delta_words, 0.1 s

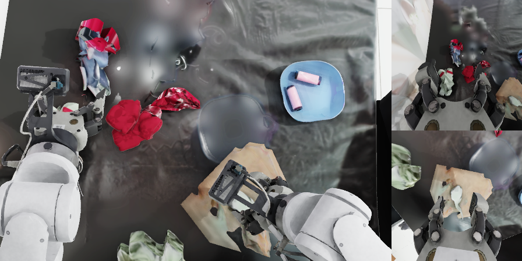R 91 1057 125, -44 85 28, 54 0 84, 62. L -197 912 279, 4 55 84, 100 1 -5, 83. Camera 1129, 0 97 23, 100 0 0

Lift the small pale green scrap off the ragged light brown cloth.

R right 0 tipaway 0 close 1 L up 2 tipaway 0 open 1
